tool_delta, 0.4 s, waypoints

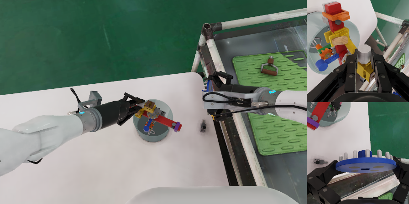R 178 740 354, -40 79 47, -3 -52 85, 88. L -47 821 349, 53 69 50, 31 -70 64, 22. Camera 1037, 0 92 40, 100 0 0

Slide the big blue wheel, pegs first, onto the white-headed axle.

R546435551513518547459 L500500500500500500478
